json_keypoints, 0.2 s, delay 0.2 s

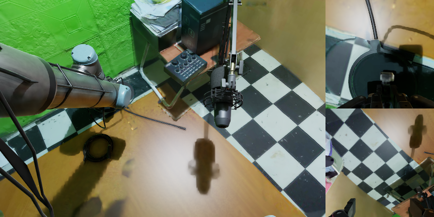R 368 -365 563, 46 -1 -89, 2 100 0, 88. L 599 387 66, 12 11 -99, -86 50 -5, 18. Camera 134 28 842, 48 9 -87, 13 -99 -3
{"right": {"points": [312.7, -363.8, 669.2, 367.2, -419.0, 563.0, 369.7, -311.4, 562.9]}, "left": {"points": [585.2, 373.8, 184.9, 582.6, 396.4, 65.6, 615.8, 377.1, 67.4]}}

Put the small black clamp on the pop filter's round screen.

{"left": {"points": [583.2, 371.8, 170.4, 569.8, 400.6, 50.4, 624.7, 368.8, 53.4]}}
